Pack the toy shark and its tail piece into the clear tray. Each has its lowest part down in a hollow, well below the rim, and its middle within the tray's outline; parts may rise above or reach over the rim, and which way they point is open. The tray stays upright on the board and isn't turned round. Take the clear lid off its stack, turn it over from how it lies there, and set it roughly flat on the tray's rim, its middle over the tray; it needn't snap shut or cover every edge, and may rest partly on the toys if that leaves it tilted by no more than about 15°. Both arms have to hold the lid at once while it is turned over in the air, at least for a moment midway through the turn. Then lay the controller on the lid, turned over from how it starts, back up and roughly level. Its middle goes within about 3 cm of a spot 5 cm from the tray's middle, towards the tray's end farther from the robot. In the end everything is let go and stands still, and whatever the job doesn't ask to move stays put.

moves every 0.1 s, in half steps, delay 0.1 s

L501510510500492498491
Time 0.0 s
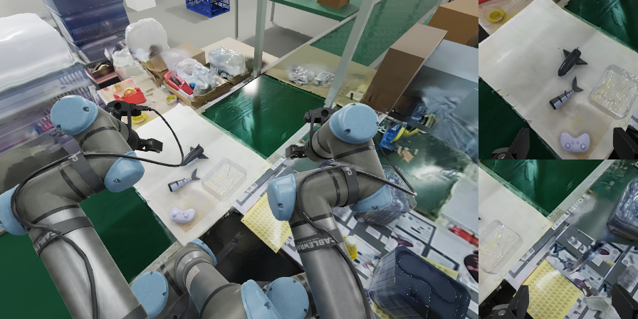C552 R555639360502588547600499497087 L426639366502587549600499497088

L504518520498484496491
L509544547497464490492
L512560567494448487500
L517584591494430481500
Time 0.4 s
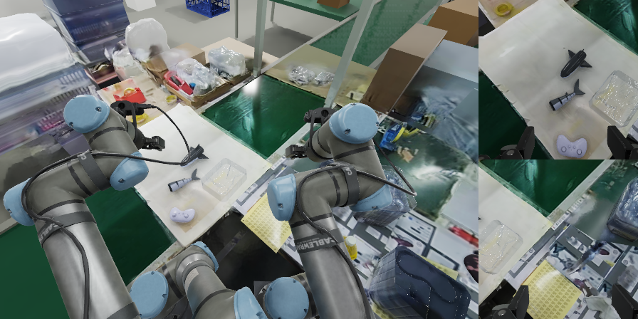C552 R555639360502588547600499497087 L427645373497588548599494516079

L518592601492420479500
L521600608491416477500
L521600608492416479500
L521598608492416479500
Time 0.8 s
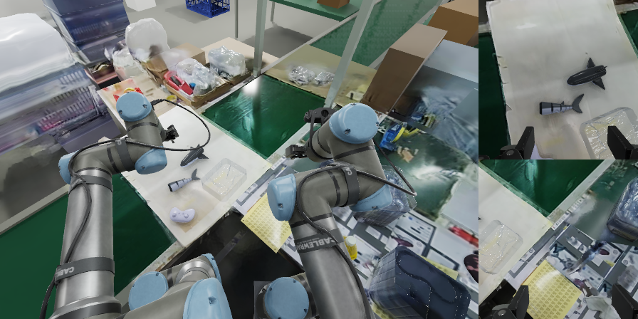C552 R555639360502588547600499497087 L430662391487591539576484563079

L521598608492416479500
L521596608491414477500
L521598608492416479500
L522598606492416479500
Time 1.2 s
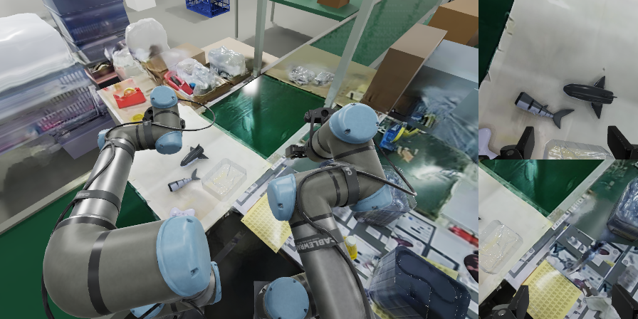C552 R555639360502588547600499497087 L434682413483596523524481595079

L522600606492416479500
L522598606491414477500
L522600606491414477500
L521606596491412477500
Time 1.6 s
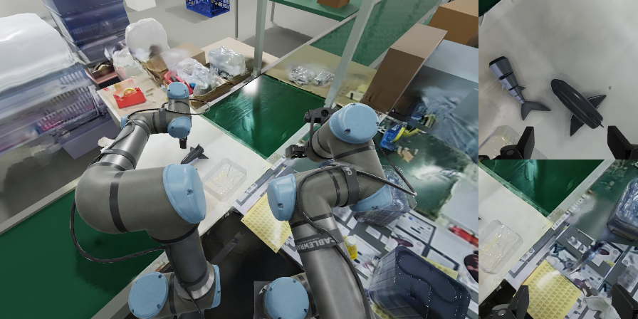C552 R555639360502588547600499497087 L438697430487598511476486596079

L520612588492412479500
L516610565492420481500
L512602549494430483500
L505576526494452487500
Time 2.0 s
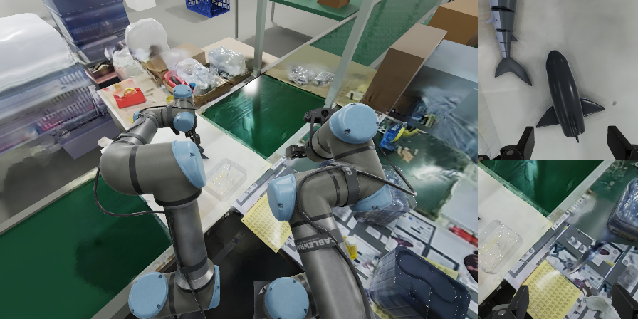C552 R555639360502588547600499497087 L441717443496600501431496572079

L502554516497468490500
L501524506498486496500
L500512502500494498500
hold
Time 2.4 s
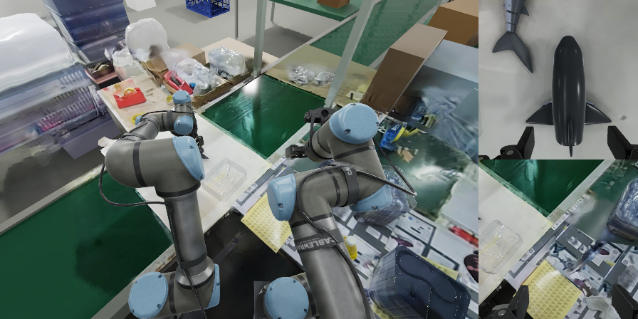C552 R555639360502588547600499497087 L441723445500600500421500561079

hold
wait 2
L498508500
L500516500
L500534502
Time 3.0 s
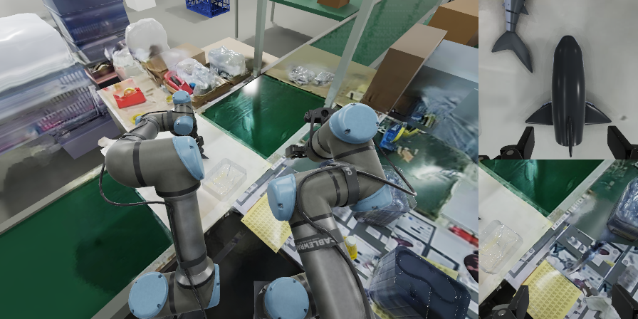C552 R555639360502588547600499497087 L441724445500600500421500561079

L500546502
L500556502
L502558500
L502550500
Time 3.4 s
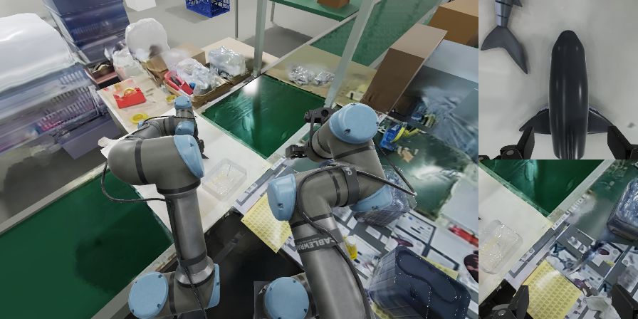C552 R555639360502588547600499497087 L441733446500600500421500561079

L502540500
L500524500
L502518500
L502508500
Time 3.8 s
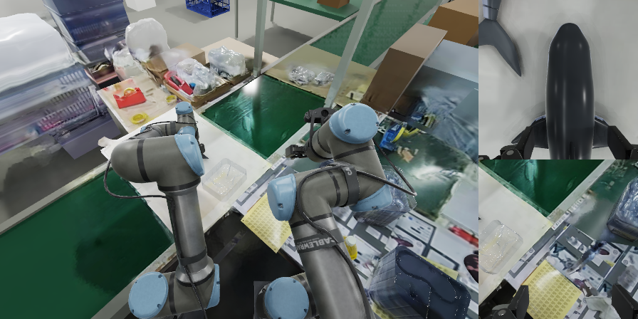C552 R555639360502588547600499497087 L441738446500600500421500561079

L502504500
hold
hold
L502500500500500500460
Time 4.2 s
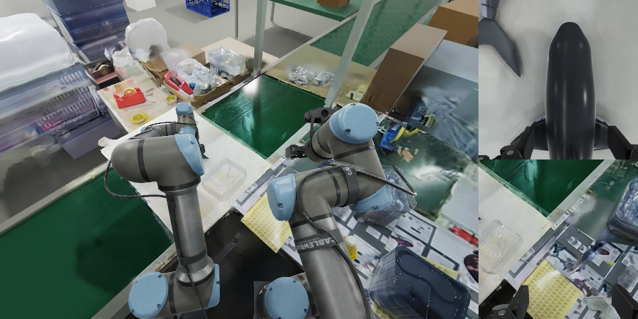C552 R555639360502588547600499497087 L441739446500600500421500561079

L500500500500500500460
L500500500500500500460
L500500500500500500460
L500490498500500500460
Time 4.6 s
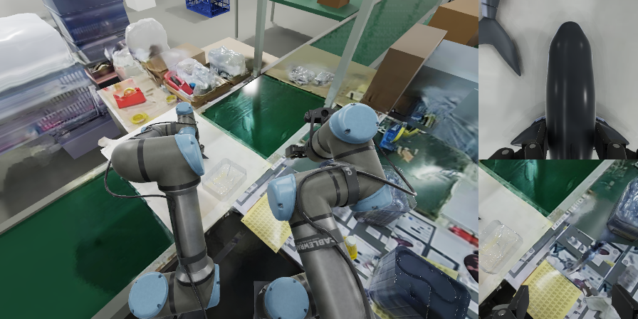C552 R555639360502588547600499497087 L441739446500600500421500561050

L500478498500500500460
L500446500500508500460
L498420502500514500490
L504400500502538500490
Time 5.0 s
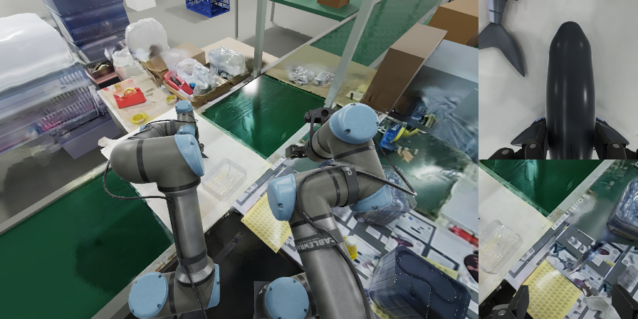C552 R555639360502588547600499497087 L441730445500600499425501566050

L507398493502556500490
L520414482504584498490
L529432470504598498490
L545466455505610495490
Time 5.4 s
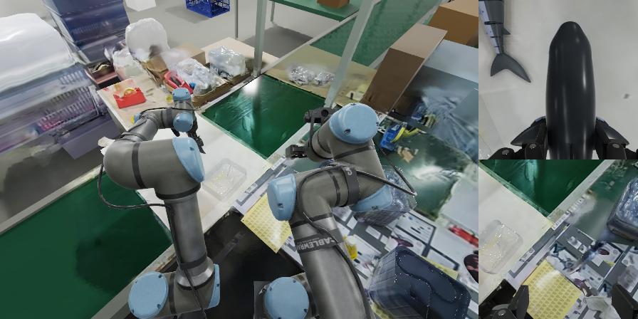C552 R555639360502588547600499497087 L445716441501600500468500595050

L552482444507610493490
L561498437507610491490
L563500434507610491490
L565504432507610493490
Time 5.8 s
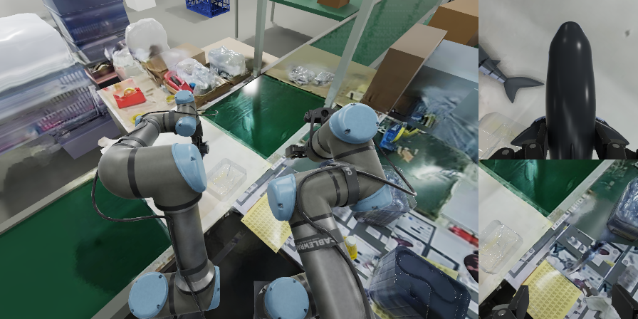C552 R555639360502588547600499497087 L454716431507600501528497596050

L564504430509610493490
L564504430509610491490
L565504432507612491490
L565504432507612491490
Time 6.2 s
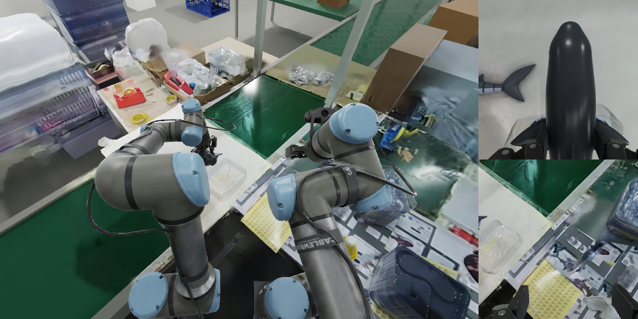C552 R555639360502588547600499497087 L467718417513599498588490547050

L564504430507610493490
L557504435507598493490
L552502444505588493490
L536502462504564496490
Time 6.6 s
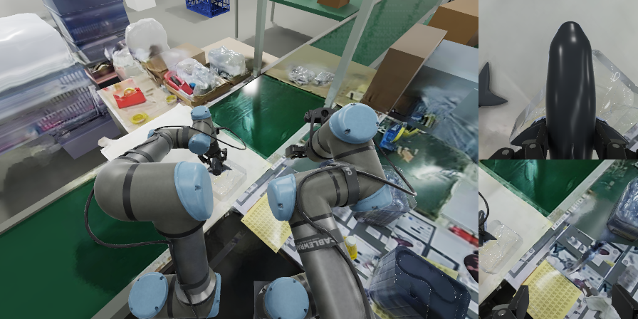C552 R555639360502588547600499497087 L477719407515599494599485494050

L525500473504544498490
L511498489502518500490
L504496496502508500490
L500496502
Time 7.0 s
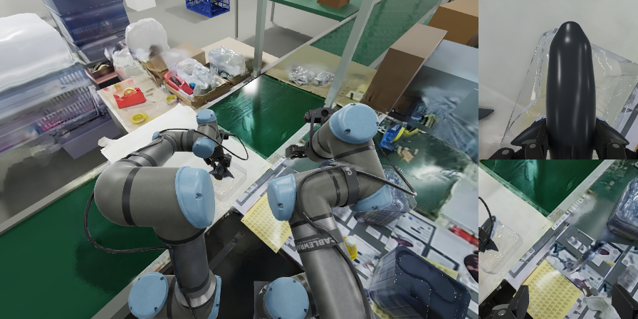C552 R555639360502588547600499497087 L480719403514599492596484475050

hold
hold
hold
L498506498
L498514496
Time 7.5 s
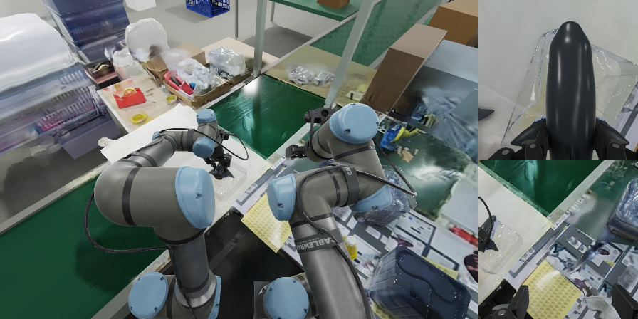C552 R555639360502588547600499497087 L480719403514599492595484475050

L497520494
L497522494
L497524494
L498524496
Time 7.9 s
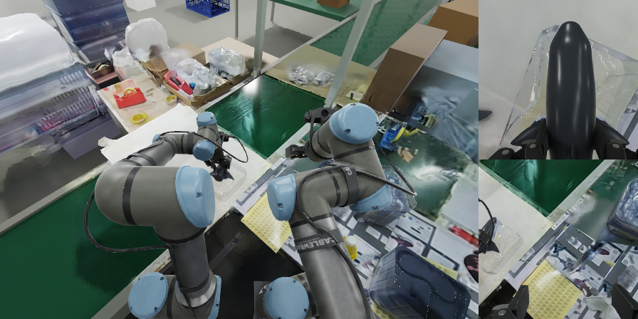C552 R555639360502588547600499497087 L480723402514599492595484475050

L498524498
L498524500
L498524500
L498524500
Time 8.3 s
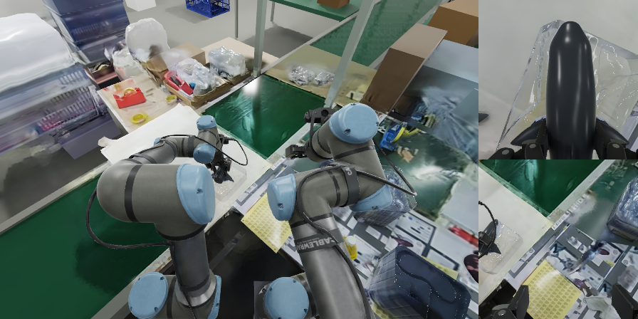C552 R555639360502588547600499497087 L480727402514599492595484475050

L498524498
L498524498
L500524500
L500526500
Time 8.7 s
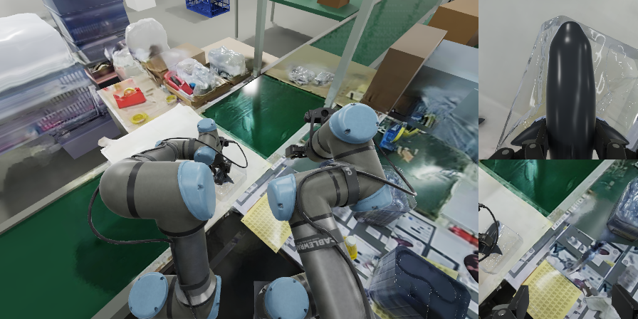C552 R555639360502588547600499497087 L480731402514599492595484475050

L500526500
L500524498
L500518500
L500512498
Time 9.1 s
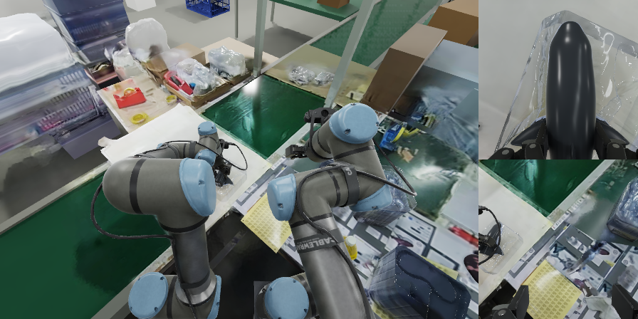C552 R555639360502588547600499497087 L480734402514599492595484475050

L500506500
hold
hold
hold
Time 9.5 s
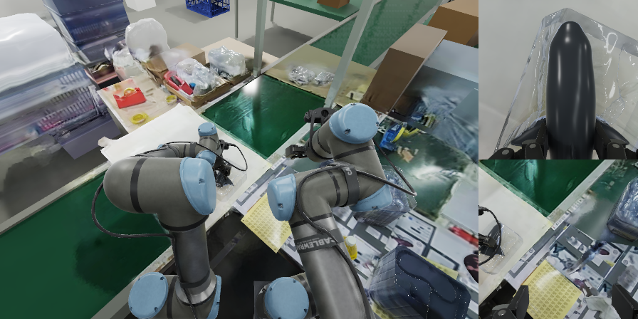C552 R555639360502588547600499497087 L480735402514599492595484475050

R512504501498500500460 L500500500500498500514
R522508501496500500460 L500500500500498500511
R553518504492502501460 L500500500500500500511
R571524508488502501475 L500500498500500500506
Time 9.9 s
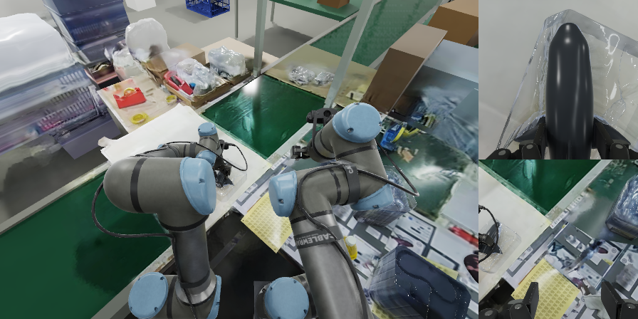C552 R561641360502590544600499496050 L480735402514599492596484475061

R602534508484502502491 L498488500
R610536509482502502500 L496478500
R620540510482502502500 L491448505
R618540510482502500500 L485430506
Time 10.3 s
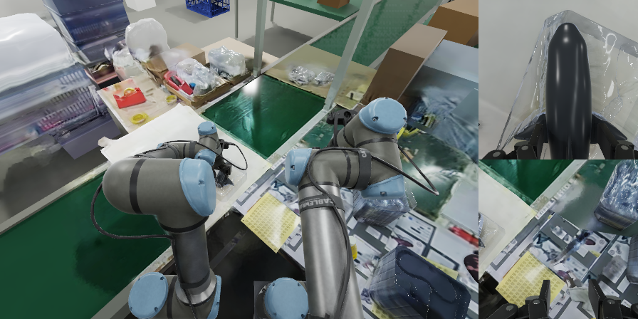C552 R578647362502594535600500495044 L479732402514599492596484475061

R620540510480502500500 L460414503500508502500
R620540508480502500500 L439416497500516504500
R620540510480502502500 L402432489501530508500
R620542508482502502500 L379450484501538510500
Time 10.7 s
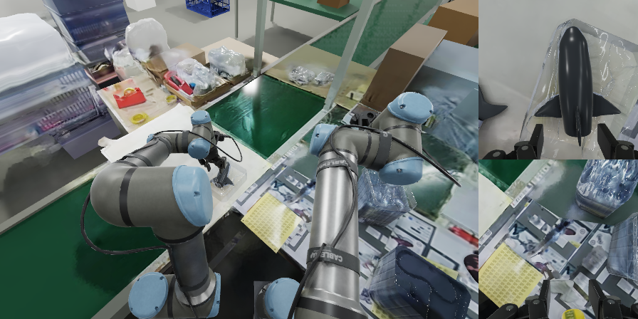C552 R600655363502597523600500494044 L470717402512599491593486467061

R618544510480502502500 L354478475501548512500
R618546509480502502500 L345494470502550514500
R614554509480502502500 L345520468502554514500
R612558507480502502500 L348532471502554516500
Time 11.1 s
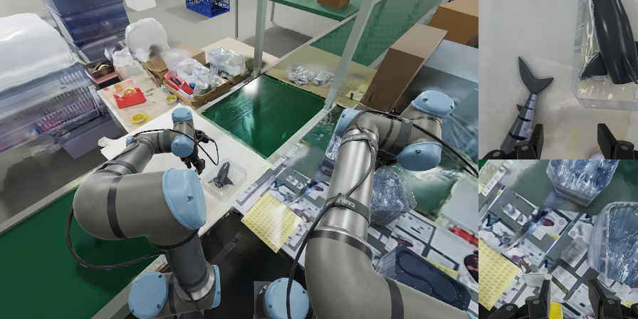C552 R621663365500599511600501492044 L442716397500599490580494440061

R595562507482502500500 L368548475500548514500
R583558504484502500500 L385550477501542512500
R555546504490502499500 L422544485501530508500
R539530504494502501500 L446534488501520506500
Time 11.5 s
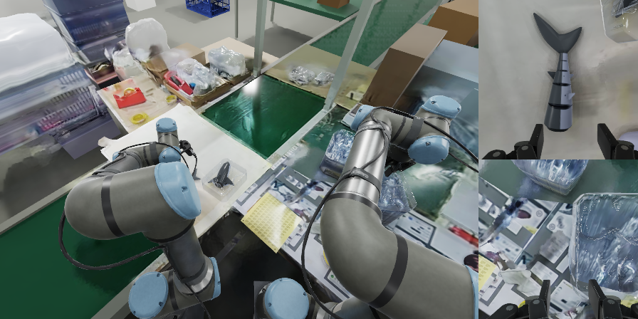C552 R637674366500600501600500491044 L421724393490599492560499420061

R516514502 L477516497498508502500
R508504501 L490508497
R502500500
hold
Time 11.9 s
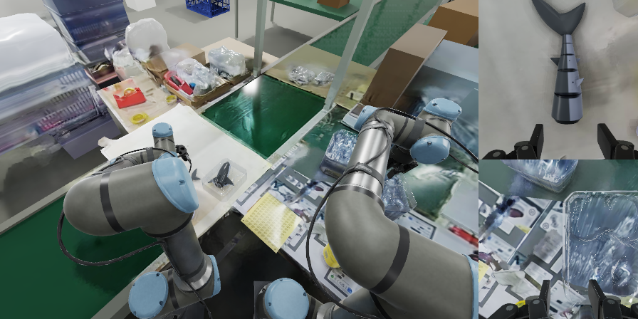C552 R639675366500600500600500490044 L418726392489599492557499418061

hold
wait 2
R500508500 L500504500500500500517
R498516500 L500510500500500500517
R496536500 L500524500500500500516
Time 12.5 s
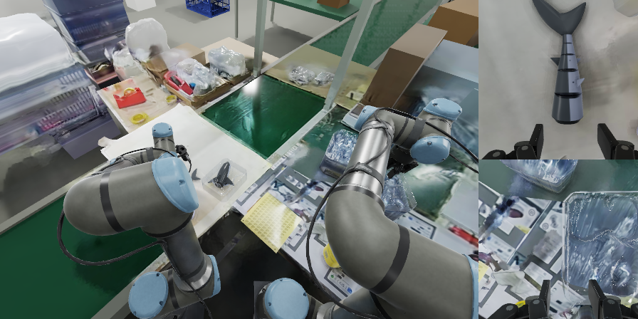C552 R639677366500600500600500491044 L418728392489599492557499418076

R494550501 L502534498
R494568503 L502542498500498500500
R494576503498502500500 L502546498
R494576501 L500544500
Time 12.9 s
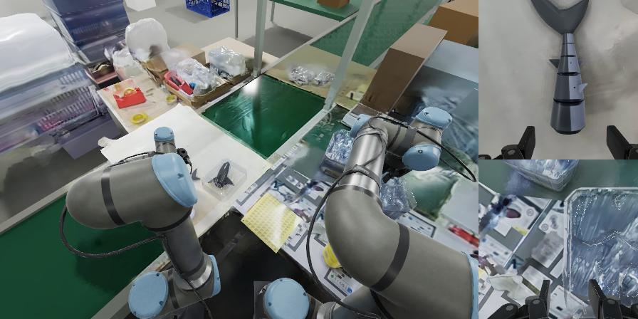C552 R638688367500600500600500490044 L418735392489599492558500418077

R494570501 L502540500
R496556498 L502530500
R498546500 L502524498
R498530498 L500514498
